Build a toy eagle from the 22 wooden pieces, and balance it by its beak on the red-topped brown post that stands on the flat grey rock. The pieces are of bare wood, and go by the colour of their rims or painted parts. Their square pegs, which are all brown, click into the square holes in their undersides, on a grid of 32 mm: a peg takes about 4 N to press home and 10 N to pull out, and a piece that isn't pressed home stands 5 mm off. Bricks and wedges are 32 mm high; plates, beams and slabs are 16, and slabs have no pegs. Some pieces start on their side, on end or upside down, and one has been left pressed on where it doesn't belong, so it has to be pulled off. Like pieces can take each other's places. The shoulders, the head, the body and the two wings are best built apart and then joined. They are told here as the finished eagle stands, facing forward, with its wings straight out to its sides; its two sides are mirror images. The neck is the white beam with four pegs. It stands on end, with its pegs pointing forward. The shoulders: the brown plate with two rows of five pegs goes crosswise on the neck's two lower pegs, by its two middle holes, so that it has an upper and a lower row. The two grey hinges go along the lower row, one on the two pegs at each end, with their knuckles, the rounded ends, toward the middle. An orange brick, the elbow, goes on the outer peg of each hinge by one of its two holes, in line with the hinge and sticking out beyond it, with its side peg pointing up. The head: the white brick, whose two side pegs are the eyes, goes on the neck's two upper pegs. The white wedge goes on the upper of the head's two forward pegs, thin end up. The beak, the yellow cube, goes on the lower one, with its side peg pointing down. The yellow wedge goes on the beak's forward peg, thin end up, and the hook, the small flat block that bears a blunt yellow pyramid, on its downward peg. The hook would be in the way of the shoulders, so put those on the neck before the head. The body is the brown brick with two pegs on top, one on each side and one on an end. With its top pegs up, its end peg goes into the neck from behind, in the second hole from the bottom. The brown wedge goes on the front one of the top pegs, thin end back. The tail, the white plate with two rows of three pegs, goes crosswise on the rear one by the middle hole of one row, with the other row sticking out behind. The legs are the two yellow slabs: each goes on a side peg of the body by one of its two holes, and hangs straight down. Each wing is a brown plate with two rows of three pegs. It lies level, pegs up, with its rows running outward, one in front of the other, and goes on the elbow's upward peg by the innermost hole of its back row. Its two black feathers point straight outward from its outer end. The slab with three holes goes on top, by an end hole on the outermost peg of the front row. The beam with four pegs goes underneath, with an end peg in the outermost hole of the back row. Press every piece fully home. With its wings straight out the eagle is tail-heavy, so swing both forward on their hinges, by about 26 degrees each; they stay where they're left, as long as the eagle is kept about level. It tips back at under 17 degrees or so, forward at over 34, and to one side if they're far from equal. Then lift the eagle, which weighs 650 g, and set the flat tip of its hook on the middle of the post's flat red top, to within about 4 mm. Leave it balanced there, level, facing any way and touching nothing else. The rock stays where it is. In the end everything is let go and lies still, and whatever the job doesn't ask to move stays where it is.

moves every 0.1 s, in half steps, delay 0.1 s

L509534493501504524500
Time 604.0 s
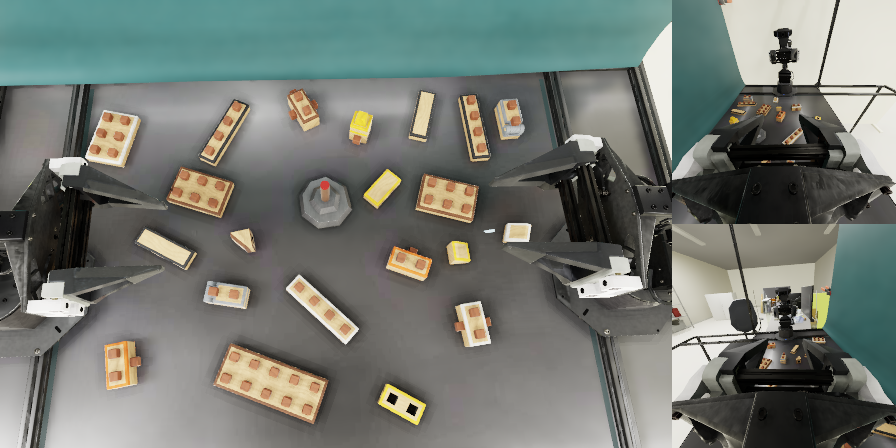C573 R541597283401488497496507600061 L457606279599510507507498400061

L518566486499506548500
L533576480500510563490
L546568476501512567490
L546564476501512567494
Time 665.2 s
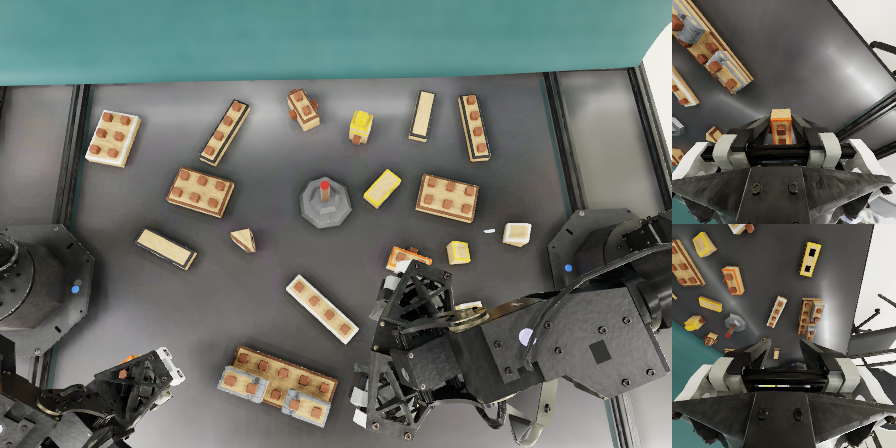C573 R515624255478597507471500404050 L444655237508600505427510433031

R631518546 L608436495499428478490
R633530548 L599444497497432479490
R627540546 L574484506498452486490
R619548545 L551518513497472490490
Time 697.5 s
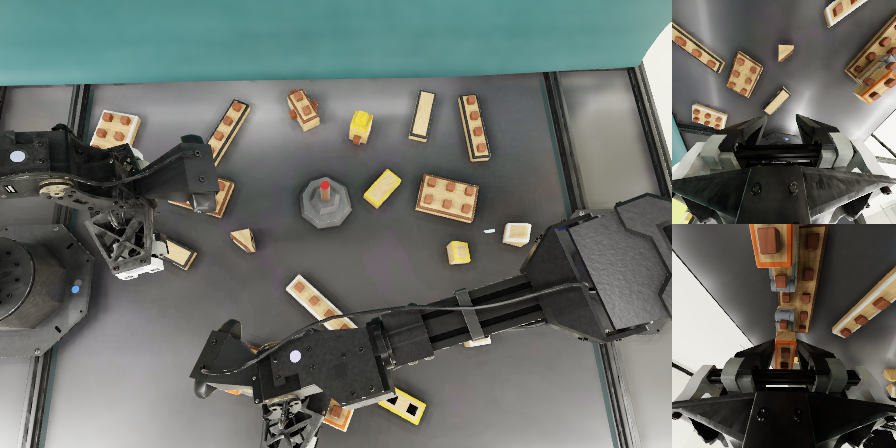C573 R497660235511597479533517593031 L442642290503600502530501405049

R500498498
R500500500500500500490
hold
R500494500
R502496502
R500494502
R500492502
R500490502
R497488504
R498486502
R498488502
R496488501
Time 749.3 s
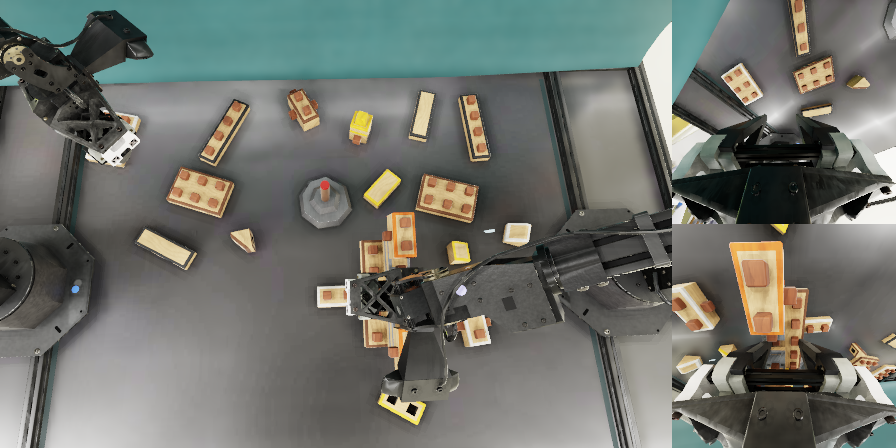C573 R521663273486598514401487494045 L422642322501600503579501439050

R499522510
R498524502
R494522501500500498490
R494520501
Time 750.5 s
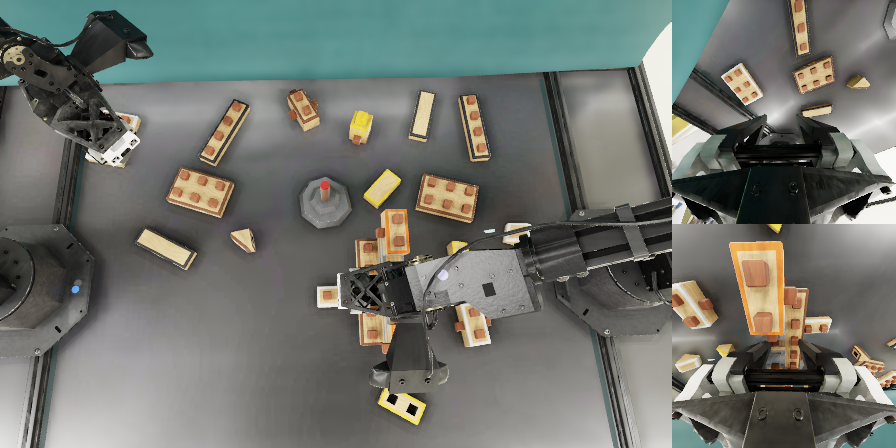C573 R519663274491599509400492495045 L422642322501600503579501439050

R497518508488504482490
R497518508488504482490
R497518506488504484490
R499516506492504487490
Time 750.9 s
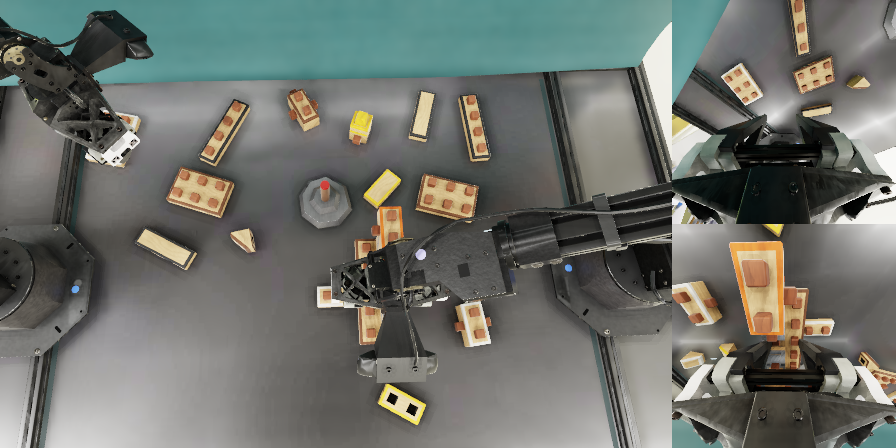C573 R519664275500600502400500496045 L422642322501600502579501439050

R499518504493504489490
R504516501495502491490
R504516499497502494490
R506516499499502494490
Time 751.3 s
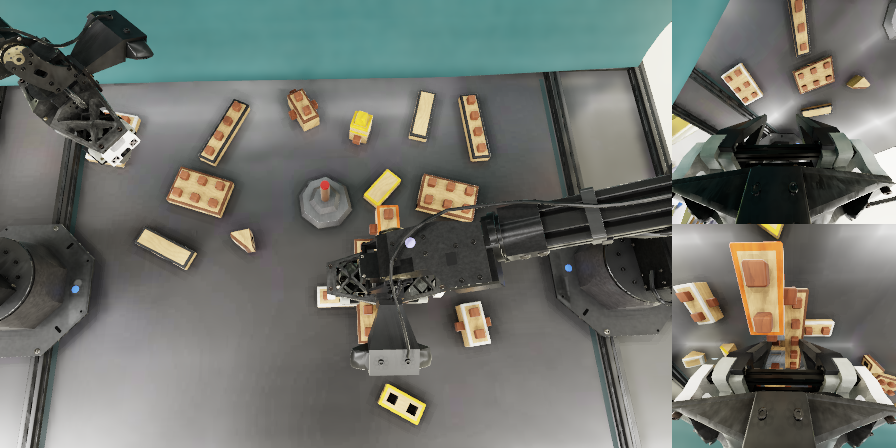C573 R518664275503600498400503497045 L422642322501600502579501439050

R504516499499502494490
R504516499499500494490
R504516501499502494490
R500500500500500500490
R500500500
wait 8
R500504502
R500508500
R502512500
R506516501501500496490
R508520501
R510524501501500494490
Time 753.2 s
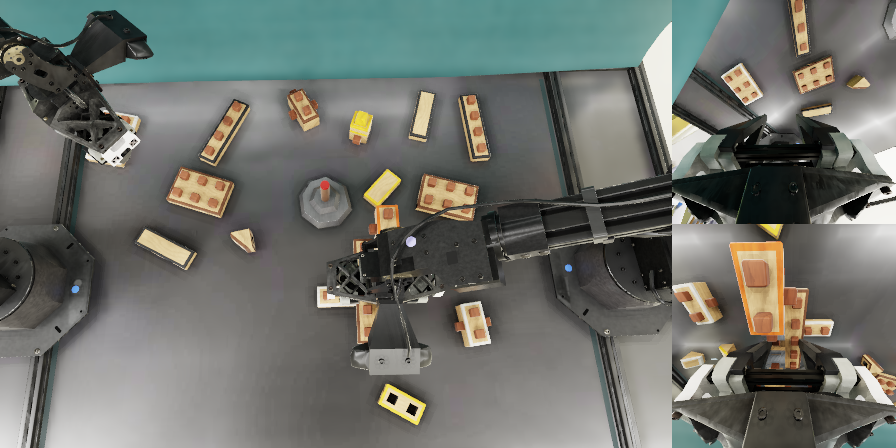C573 R518664275502600498400502497045 L422642322501600502579501439050

R510526501501500492490
R512530502501500492490
R514530502499500494490
R512528502498500500490
R514530504497500494490
R514534502496500485490
R514536502501502480490
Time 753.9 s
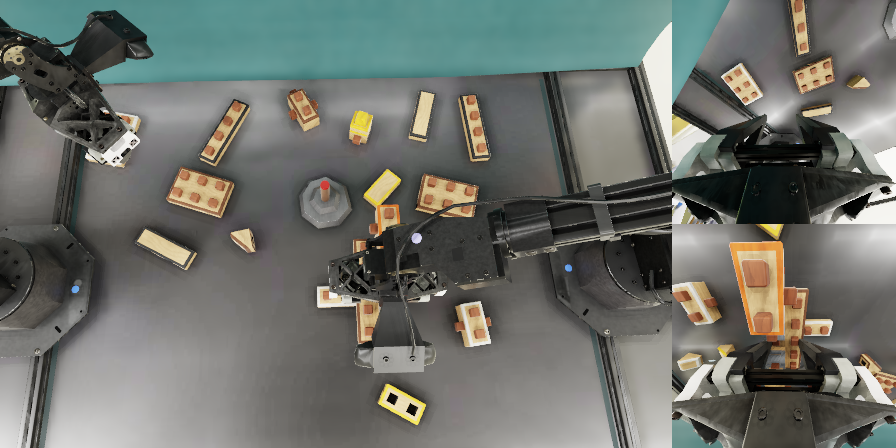C573 R518664275500600496400500496045 L422642322501600502579501439050

R514538500507502479490
R518538498510500485490
R520542501513500492490
R500500500500500500490
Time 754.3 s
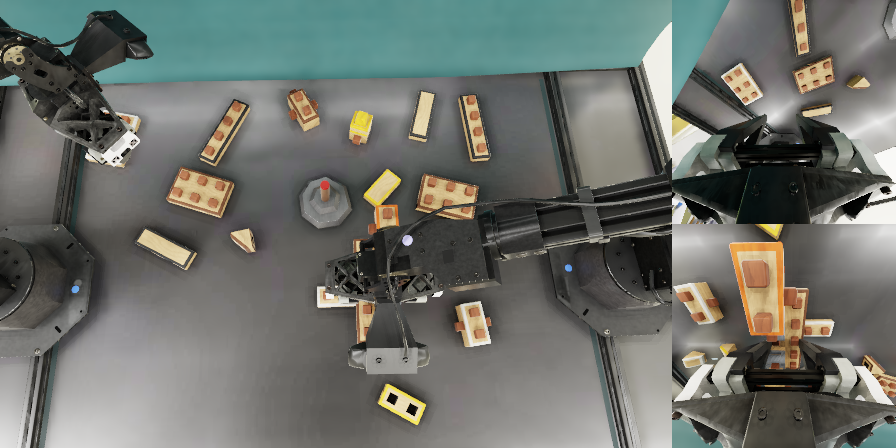C573 R518664275503600499400503497045 L422642322501600502579501439050

R500500500500500500490
R504506501
R502504498
R500506498
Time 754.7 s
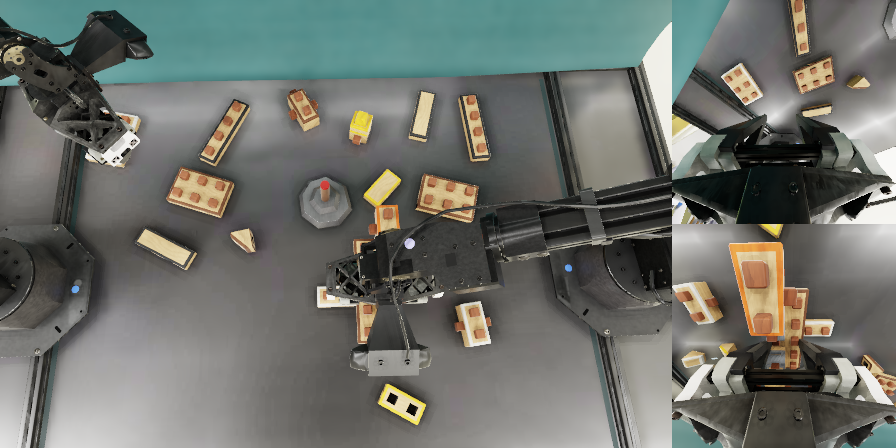C573 R518664275502600499400502497045 L422642322501600502579501439050

R501488490507500491490
R496470481512500485490
R490450466519498480490
R490444456523498477490
R492460467521500481490
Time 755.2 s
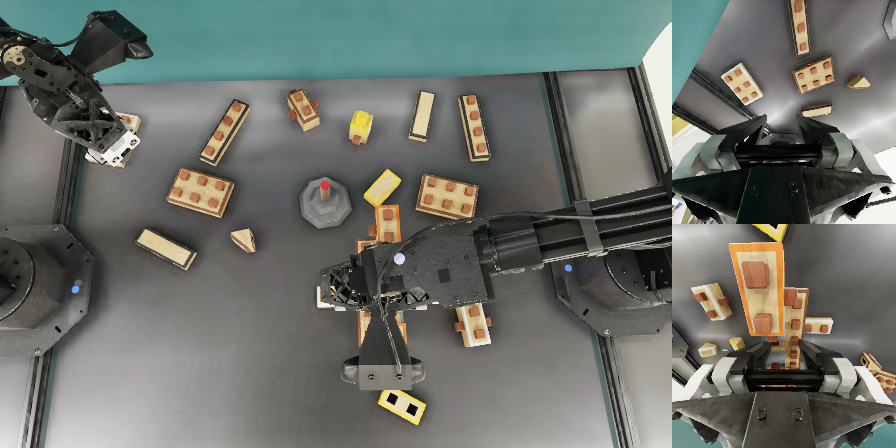C573 R518658272511599507401511498045 L422642322501600502579501439050

R494480483518500486490
R493494495511500493490
R490498497
R494514499
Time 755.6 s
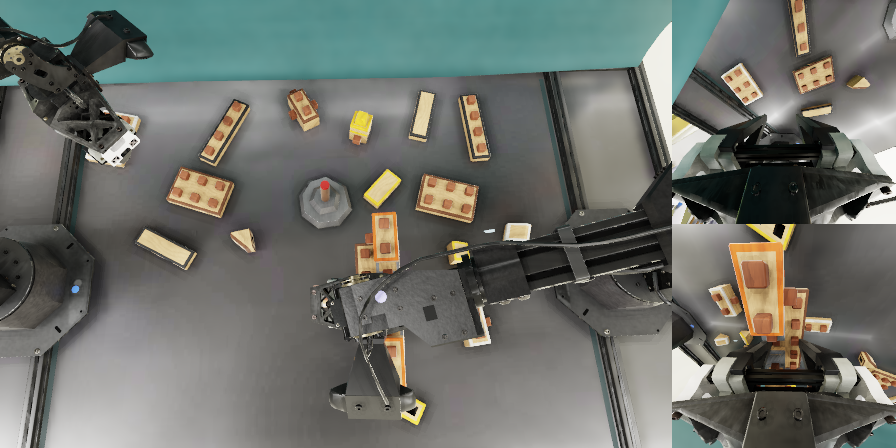C573 R518653270518597515402519499045 L422642322501600502579501439050

R495530503
R495534505
R499534508
R501528506
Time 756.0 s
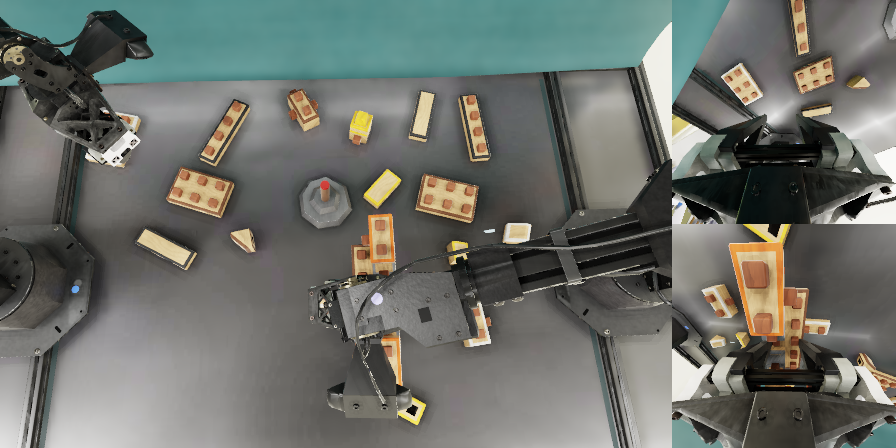C573 R517656270517597515402518498045 L422642322501600502579501439050

R503524510
R501516506
R499510504
R501510504
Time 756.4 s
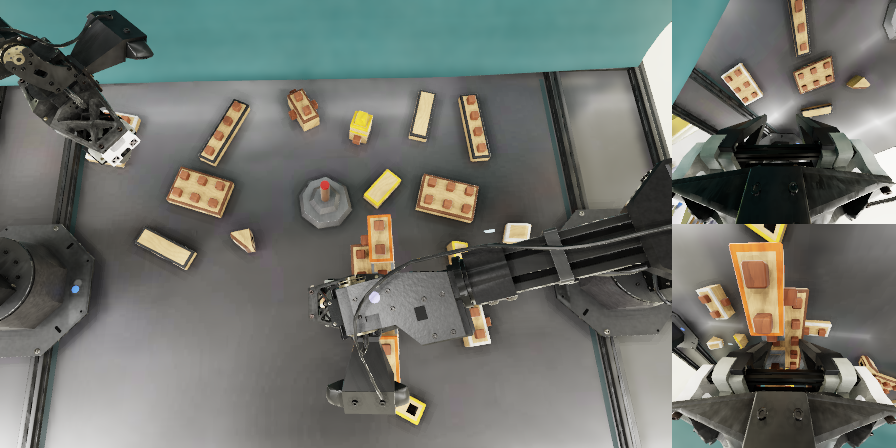C573 R516659271517597515402518498045 L422642322501600502579501439050

R502510502
R503510505
R503508505
R501510504
R501510504
R502508502
R502510502
R501508504
R502508502
R501508504
R501510504
R501510504
R501508504
R502508502
R501508504
R501508504
R500508502
R502508502
R501508504
R501508504
R502508502
R502508502
R503512506
R505518509505502495490
R505520511505500495490
R505522511505500495490
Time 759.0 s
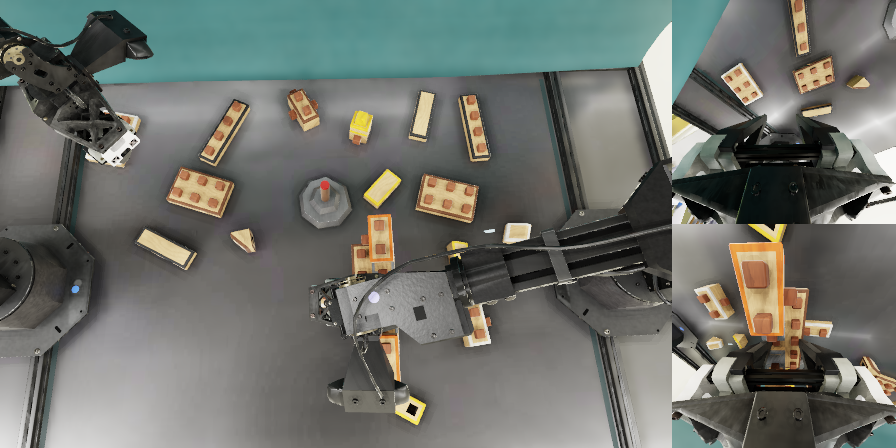C573 R517660271518597516402519498045 L422642322501600502579501439050

R503520510
R503520508
R501518506
R501518504
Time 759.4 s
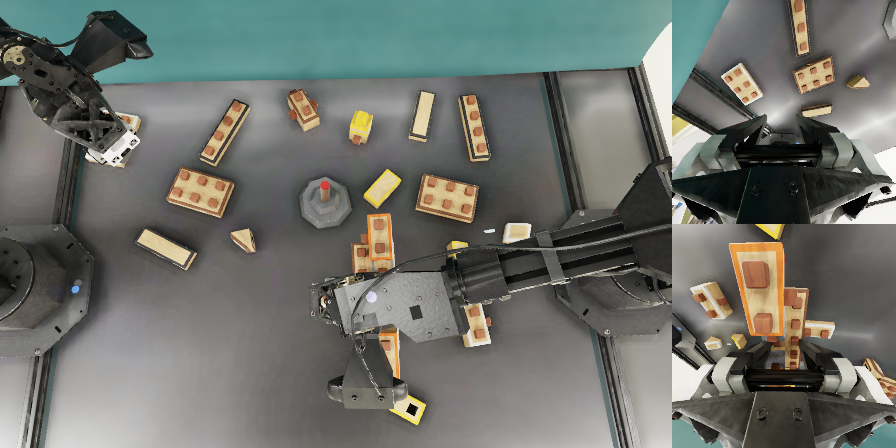C573 R517662272518597517402519498045 L422642322501600502579501439050

R501518504
R502516502
R503514505
R503514505
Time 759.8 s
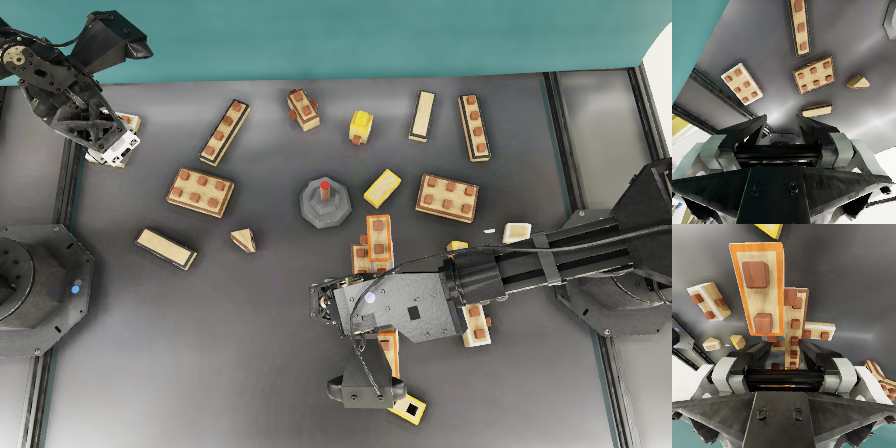C573 R517663272518597517402519498045 L422642322501600502579501439050

R503516505
R502516502
R504514503
R503514505
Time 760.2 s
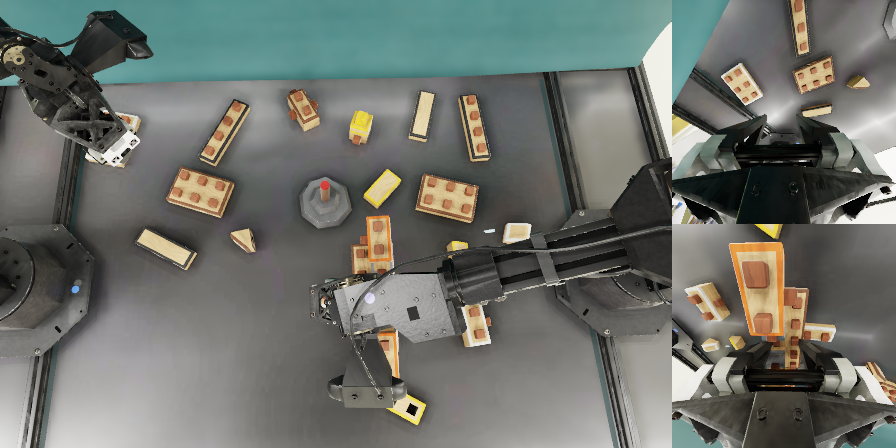C573 R517664272518597517402519498045 L422642322501600502579501439050

R503514505
R500500500500500500490
R500500500
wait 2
R503502508500502498490
R504500517
R503500521
R503506525503502496490
R504506519
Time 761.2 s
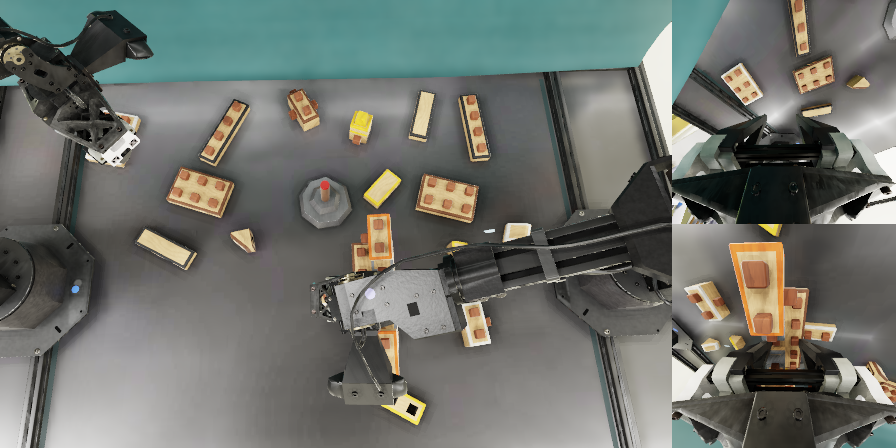C573 R517664273518597516402519498045 L422642322501600502579501439050

R504506515
R509506511
R513508510
R515506506
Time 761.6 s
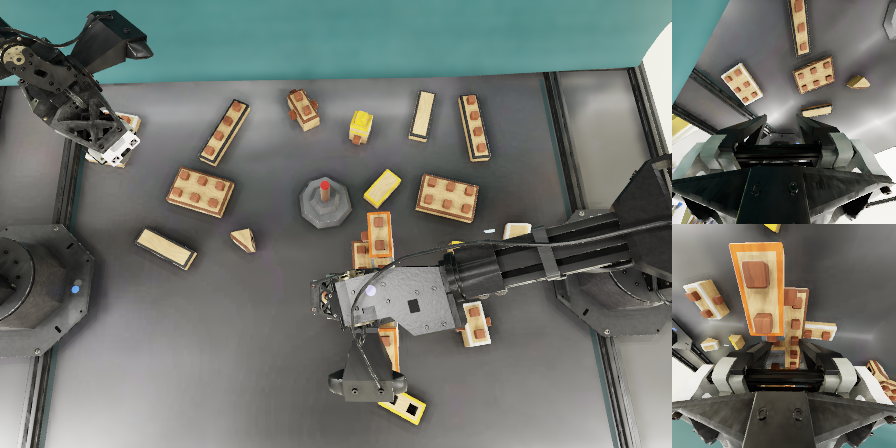C573 R517663273518597516402519498045 L422642322501600502579501439050

R515510508
R513512508
R511510506500500498490
R511510508496500499490
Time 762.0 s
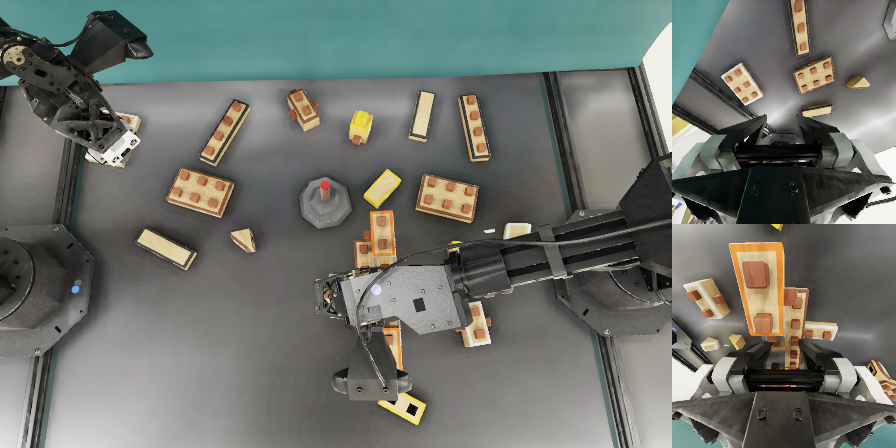C573 R518663274517597516402518498045 L422642322501600502579501439050

R511510512494500503490
R511510512489500507490
R511512510489500507490
R511512510489500509490
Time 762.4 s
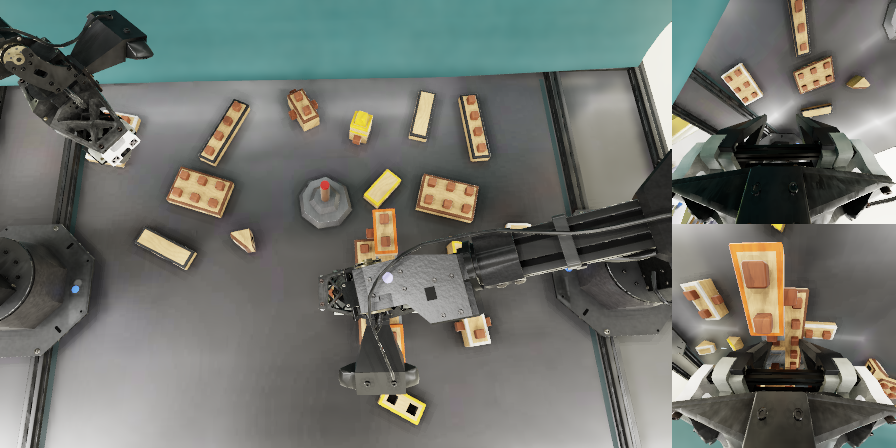C573 R518664274512599511401513496045 L422642322501600502579501439050

R511514510487502508490
R509512511489502509490
R511512510489502507490
R507512507492500503490
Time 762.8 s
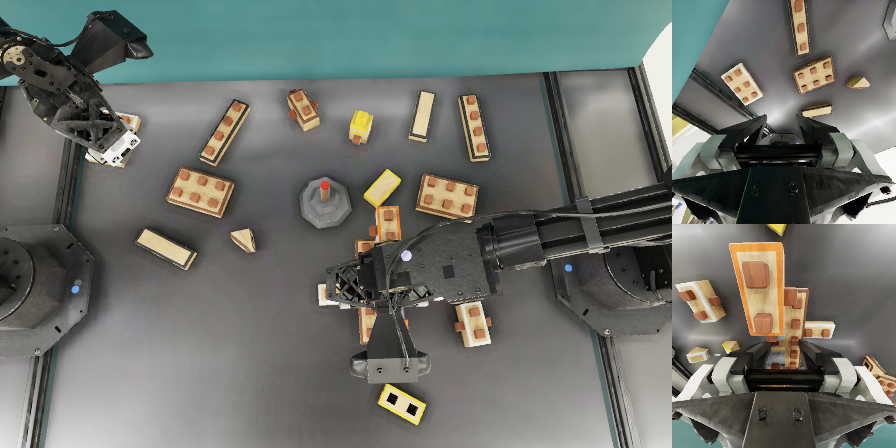C573 R519664275505600503400505496045 L422642322501600502579501439050

R507512505494500501490
R506514503
R504510501
R504510501
